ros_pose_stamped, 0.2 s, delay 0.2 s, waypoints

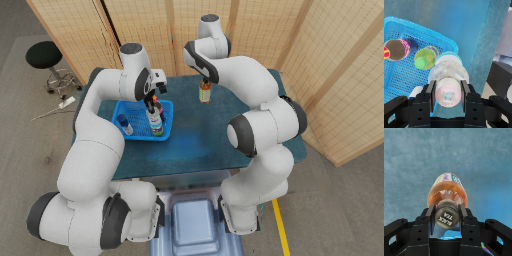R 560 -120 337, 0 0 -100, -100 2 0, 28. L 365 144 389, 1 0 -100, -97 -25 -1, 29. Camera -174 -16 1162, 48 -2 -88, -6 -100 -2
right_pose: {position: {x: 0.5600, y: -0.1195, z: 0.3366}, orientation: {x: -0.701, y: 0.713, z: 0.002, w: 0.001}}
right_gripper: {position: 0.0278}
left_pose: {position: {x: 0.3648, y: 0.1444, z: 0.3886}, orientation: {x: -0.790, y: 0.613, z: -0.005, w: 0.006}}
left_gripper: {position: 0.0286}

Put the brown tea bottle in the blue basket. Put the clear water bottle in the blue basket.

right_pose: {position: {x: 0.5617, y: -0.1185, z: 0.3367}, orientation: {x: -0.702, y: 0.713, z: 0.001, w: 0.003}}
right_gripper: {position: 0.0000}
left_pose: {position: {x: 0.4224, y: 0.1971, z: 0.4001}, orientation: {x: -0.819, y: 0.574, z: 0.001, w: 0.002}}
left_gripper: {position: 0.0000}
